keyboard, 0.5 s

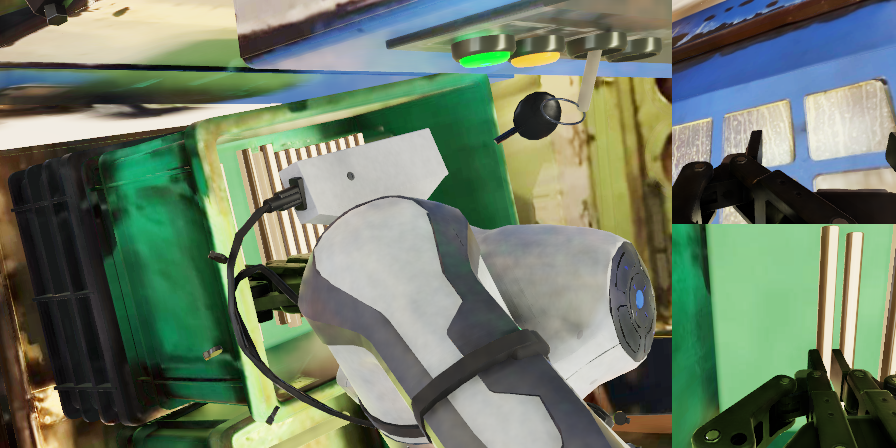R 537 693 71, -7 99 9, 95 4 30, 11. L -155 408 97, 13 87 48, -98 3 22, 88. Camera 817, 67 73 13, 73 -68 0

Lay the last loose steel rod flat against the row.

R> d3 f2 w1 l1 z15
